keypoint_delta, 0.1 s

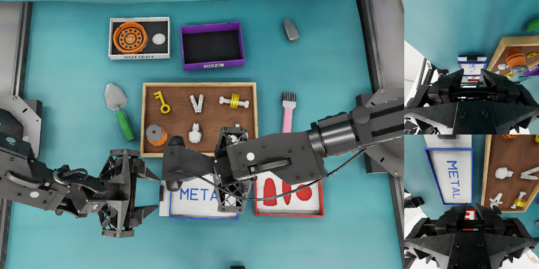R 53 594 40, -1 100 -1, 4 1 100, 19. L -103 583 -2, 51 86 -3, 3 1 100, 47. Camera 673, 0 98 20, 100 0 0

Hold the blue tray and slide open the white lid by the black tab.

R500500500500500505500500496 L498508499496503504494504495
